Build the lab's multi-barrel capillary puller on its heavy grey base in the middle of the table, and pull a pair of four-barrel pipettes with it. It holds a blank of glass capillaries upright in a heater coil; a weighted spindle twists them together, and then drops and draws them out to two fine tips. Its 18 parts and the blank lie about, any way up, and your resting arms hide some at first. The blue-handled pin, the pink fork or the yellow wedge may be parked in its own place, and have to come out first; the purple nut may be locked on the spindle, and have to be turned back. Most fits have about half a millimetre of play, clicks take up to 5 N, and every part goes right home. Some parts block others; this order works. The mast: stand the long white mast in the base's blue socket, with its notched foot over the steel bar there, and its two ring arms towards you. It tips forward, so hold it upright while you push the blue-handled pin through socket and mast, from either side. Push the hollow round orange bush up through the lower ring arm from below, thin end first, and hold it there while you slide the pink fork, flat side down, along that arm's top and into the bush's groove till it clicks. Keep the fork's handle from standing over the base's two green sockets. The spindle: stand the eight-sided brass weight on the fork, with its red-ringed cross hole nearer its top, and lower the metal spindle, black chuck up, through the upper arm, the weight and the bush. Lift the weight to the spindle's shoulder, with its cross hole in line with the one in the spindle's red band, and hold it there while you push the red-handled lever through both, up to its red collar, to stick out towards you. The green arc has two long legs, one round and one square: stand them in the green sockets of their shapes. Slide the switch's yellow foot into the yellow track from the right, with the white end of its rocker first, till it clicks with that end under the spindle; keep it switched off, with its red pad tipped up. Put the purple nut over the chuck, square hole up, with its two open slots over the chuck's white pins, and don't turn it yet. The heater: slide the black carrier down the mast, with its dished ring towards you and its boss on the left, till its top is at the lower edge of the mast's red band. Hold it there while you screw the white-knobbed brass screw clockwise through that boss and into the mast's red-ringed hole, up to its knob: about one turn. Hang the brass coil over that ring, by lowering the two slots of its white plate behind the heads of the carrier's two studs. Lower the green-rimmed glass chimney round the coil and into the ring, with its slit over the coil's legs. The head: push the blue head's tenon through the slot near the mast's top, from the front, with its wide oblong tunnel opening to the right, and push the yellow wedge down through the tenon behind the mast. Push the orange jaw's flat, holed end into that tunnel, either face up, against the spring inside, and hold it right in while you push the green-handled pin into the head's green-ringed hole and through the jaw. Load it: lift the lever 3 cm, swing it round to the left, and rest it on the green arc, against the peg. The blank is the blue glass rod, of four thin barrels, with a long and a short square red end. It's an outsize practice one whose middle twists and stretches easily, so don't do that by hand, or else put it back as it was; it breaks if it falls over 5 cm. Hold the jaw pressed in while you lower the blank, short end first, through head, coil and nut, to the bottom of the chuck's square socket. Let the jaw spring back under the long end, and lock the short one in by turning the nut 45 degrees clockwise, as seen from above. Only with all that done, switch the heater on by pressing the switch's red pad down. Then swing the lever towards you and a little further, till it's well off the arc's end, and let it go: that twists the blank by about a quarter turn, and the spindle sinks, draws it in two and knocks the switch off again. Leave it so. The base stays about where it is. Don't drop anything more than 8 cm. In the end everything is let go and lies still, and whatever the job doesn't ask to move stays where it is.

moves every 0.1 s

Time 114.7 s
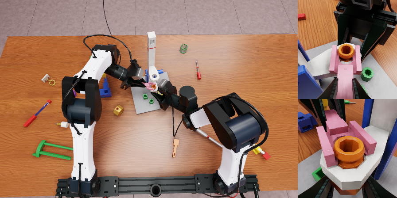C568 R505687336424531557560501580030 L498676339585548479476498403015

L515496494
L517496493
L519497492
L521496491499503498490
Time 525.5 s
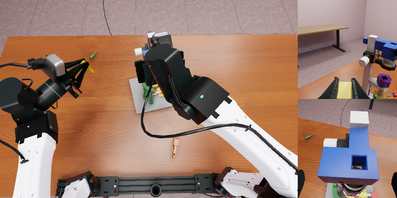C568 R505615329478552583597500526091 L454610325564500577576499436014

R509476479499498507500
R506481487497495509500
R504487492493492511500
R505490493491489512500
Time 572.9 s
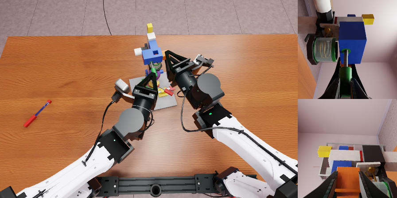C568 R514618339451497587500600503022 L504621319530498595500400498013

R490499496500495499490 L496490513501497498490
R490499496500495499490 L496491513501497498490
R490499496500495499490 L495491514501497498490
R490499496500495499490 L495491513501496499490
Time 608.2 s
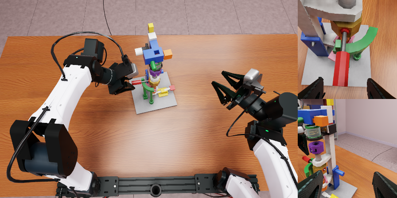C568 R556627320430501571571502570053 L484656331567573515526496404047

L482485510497490498500
L482490511495486499500
L480492512493483499500
L478490513492481499500
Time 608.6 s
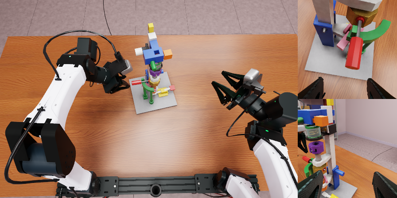C568 R556627320430501571571502570053 L478657332564575519539489409047

L476487513491479498500
L471485515490475498500
L467484516489471498500
L458489517485465498500
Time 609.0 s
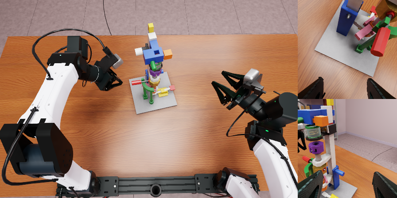C568 R556627320430501571571502570053 L469657335557578524561479424047

L451494517482461497500
L444501517480456496500
L440509516478454495500
L438516512477452494500
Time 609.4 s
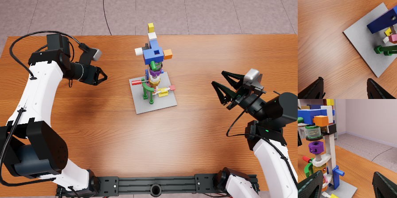C568 R556627320430501571571502570053 L451658338546583532587466463047

L436519509476451494500
L436518505477450494500
L435517503479450494500
L435517499480450494500
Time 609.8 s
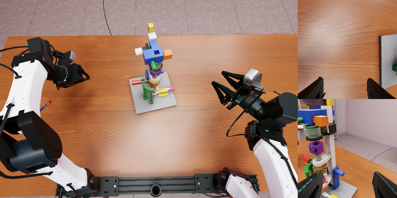C568 R556627320430501571571502570053 L430664337533589531590460519047

L435517496481449494500
L435517492482448494500
L435517489482448494500
L436518484483448494500
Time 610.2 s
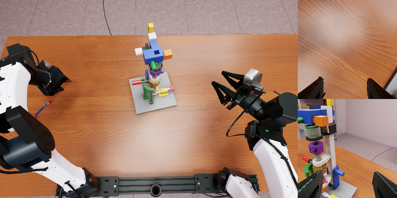C568 R556627320430501571571502570053 L411669332521594528564465568047

L436518482484447494500
L438518478485447495500
L438517476485447496500
L441518471485447496500
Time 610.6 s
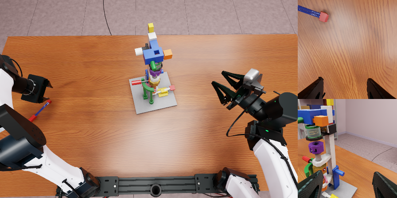C568 R556627320430501571571502570053 L392675324512597522517476596047

L441518468486446497500
L443518464487446497500
L444517461487446498500
L448517460488447499500
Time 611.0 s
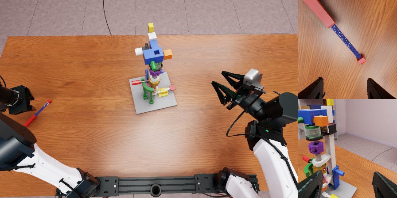C568 R556627320430501571571502570053 L376680312505599513464490593047

L451517459488449499500
L459517462490455500500
L464517466491460500500
L476521477493472500500
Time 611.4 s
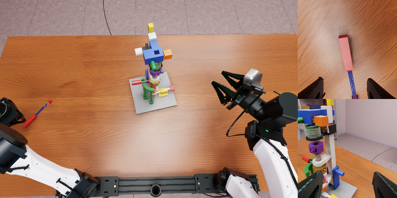C568 R556627320430501571571502570053 L365684300501600504427498568047

L484526487496482500500
L491521494497491499500
L497516494497495498500
L499513494497497497500
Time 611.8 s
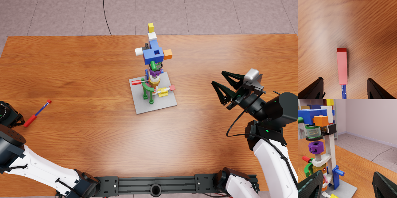C568 R556627320430501571571502570053 L362687299499600502420498560047

L499512494498498497500
L499512494498499497500
L499512494498499497500
L499511495498499497500
L499512495498499497500
L499512495498499497500
L499512495498499497500
L499512495498499497500
L499511494498499497500
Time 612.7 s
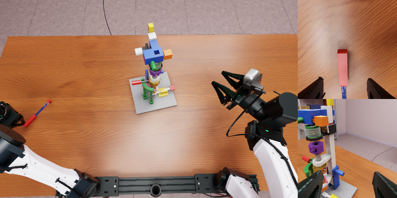C568 R556627320430501571571502570053 L362688299500600501420499560047

L499509495
L499504498
hold
hold
L500512499500499499500
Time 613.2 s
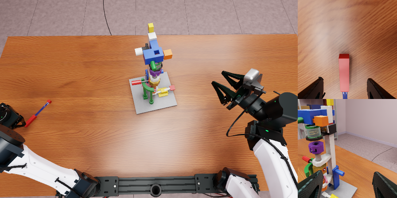C568 R556627320430501571571502570053 L362690298501600501419500559047

L501522498502497499500
L502531497501497498500
L506534495500497497500
L505523498501498497500
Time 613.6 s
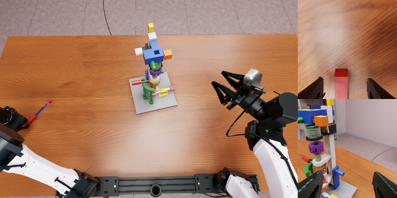C568 R556627320430501571571502570053 L361698297500600502418499557047

L505511499501499497500
L503503501
L502502501
L501502501
L502502501
L502502501
L502502501
L502502501
L502502501
L502502501
L502502501
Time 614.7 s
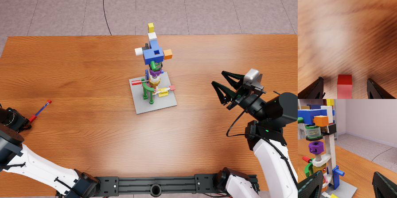C568 R556627320430501571571502570053 L362700297501600502418500557047

L502502501
L502502500
hold
hold
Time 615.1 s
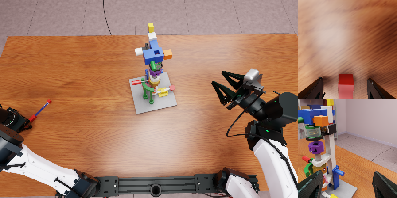C568 R556627320430501571571502570053 L362700297502600502417500556047

hold
hold
L500500500500500500460
L500500500500500500460
L500500500500500500476
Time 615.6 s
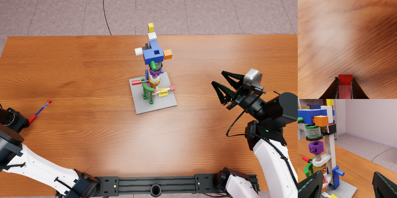C568 R556627320430501571571502570053 L362700297502600502417500556013

L500500500500500500488
L500500500500500500488
L500500500499500500488
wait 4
L499489501
L499478501
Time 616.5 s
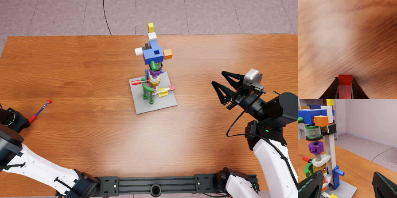C568 R556627320430501571571501570053 L363700297504600501417502556013

L499464507502502501490
L497451515506503504490
L504442532512509506490
L512435546517514507490
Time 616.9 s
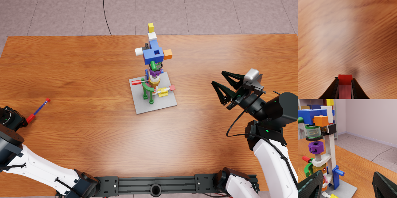C568 R556627320430501571571501570053 L365692298506600502418504558013

L525425561523520507490
L536421568526524507490
L545419566528527506490
L550417563528529505490
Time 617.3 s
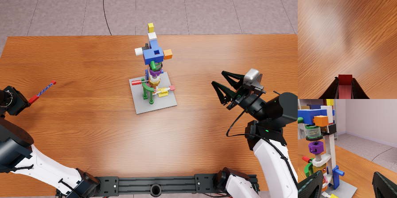C568 R556627320430501571571501570053 L375675316505597522433487573013

L556416557529530505490
L560415554530531505490
L566414547530532505490
L569413542530533505490
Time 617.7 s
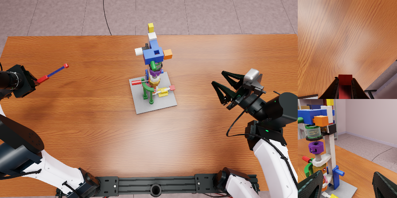C568 R556627320430501571571501570053 L393656332513590543456467583013

L573413536531534506490
L576412531532535506490
R496498503503498497460 L578412524533536507490
R491497506507495494460 L579410519534537508490
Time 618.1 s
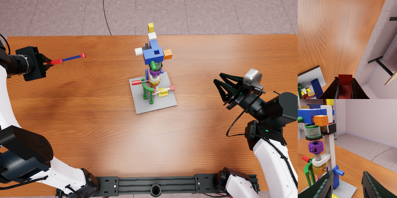C568 R556627321430501571571501570022 L414637341527577558484444582013

R483493511514490488469 L581410511536538508490
R476488515520486483487 L583410506537539509490
R469485518528482478500 L584411498538540509490
R464484519534479475500 L585412492540540510490
